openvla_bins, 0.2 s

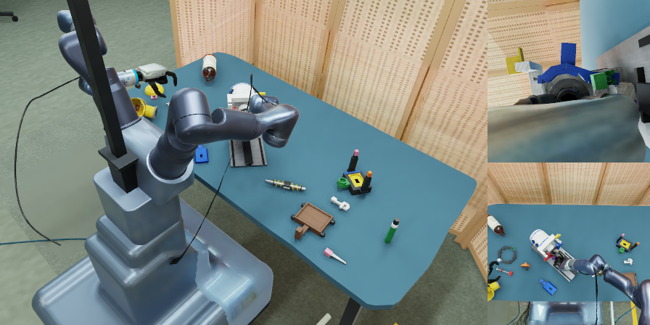R 6 -171 1486, 19 -64 74, -18 72 67, 32, tips -11 91 120, -27 118 148, -30 77 98, -43 78 81, -58 81 72. L -295 -287 1551, 56 63 53, 57 -76 31, 59, tips -2 83 129, 14 129 150, 17 78 90, 32 83 76, 51 85 69. Camera 994, 1 -72 -69

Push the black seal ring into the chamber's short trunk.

128 128 128 128 128 128 0 128 128 128 128 128 128 128 128 128 128 128 128 128 128 128 128 128 128 128 128 128 161 128 128 128 128 128 128 128 128 128 128 128 128 128 128 128
